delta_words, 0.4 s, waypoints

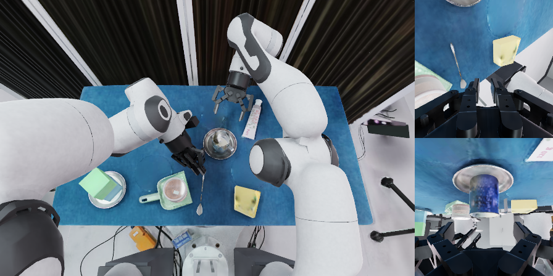R 83 725 392, -28 49 -83, 95 0 -32, 85. L -21 716 188, 49 71 -51, 77 -63 -14, 19. Camera 845, 1 92 39, 100 -1 0

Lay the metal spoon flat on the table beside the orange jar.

R down 1 away 2 tipaway 0 L right 0
